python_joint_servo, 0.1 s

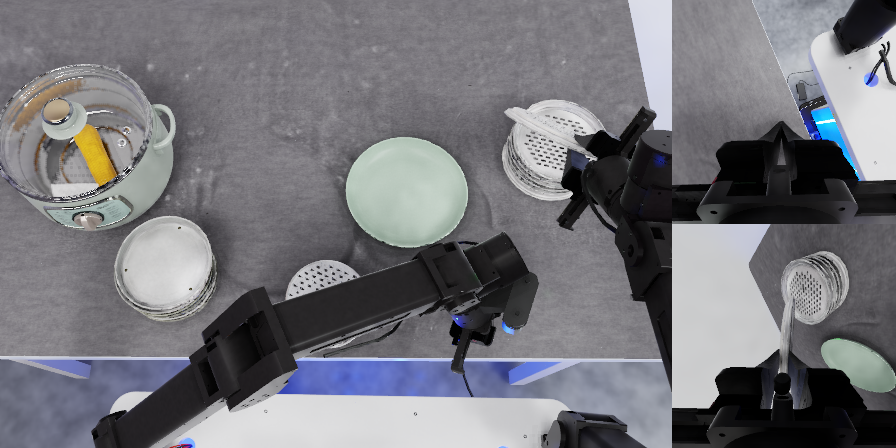R joints -5 71 53 -16 -9 111, 383 -309 211, 83 9 -54, -53 41 -74, 9. L joints -66 137 115 -48 20 43, 171 -211 22, -18 -42 -89, -93 38 1, 0. Camera -1 -3 884, 37 2 -93, 0 -100 -2
right.servo_j([-0.087, 1.237, 0.929, -0.279, -0.166, 1.943])
right.gripper.move(0.009)
left.servo_j([-1.152, 2.398, 2.010, -0.840, 0.345, 0.750])
left.gripper.move(0.000)

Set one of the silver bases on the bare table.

right.gripper.move(0.000)
left.servo_j([-1.144, 2.336, 1.940, -0.833, 0.322, 0.690])
left.gripper.move(0.024)
